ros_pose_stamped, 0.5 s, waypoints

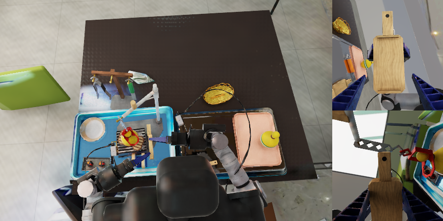R 313 78 311, 15 99 3, 22 0 -97, 56. L 254 94 296, 49 -86 12, -23 0 97, 87. Camera 6 25 1356, 38 -2 -92, -7 -100 -1
right_pose: {position: {x: 0.3126, y: 0.0781, z: 0.3107}, orientation: {x: -0.695, y: -0.024, z: -0.135, w: 0.706}}
right_gripper: {position: 0.0558}
left_pose: {position: {x: 0.2535, y: 0.0941, z: 0.2961}, orientation: {x: 0.656, y: 0.103, z: 0.264, w: 0.700}}
left_gripper: {position: 0.0867}

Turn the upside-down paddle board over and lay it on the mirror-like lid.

right_pose: {position: {x: 0.3123, y: 0.0781, z: 0.3108}, orientation: {x: -0.695, y: -0.024, z: -0.136, w: 0.705}}
right_gripper: {position: 0.0148}
left_pose: {position: {x: 0.2564, y: 0.0890, z: 0.2972}, orientation: {x: 0.656, y: 0.103, z: 0.264, w: 0.700}}
left_gripper: {position: 0.0301}
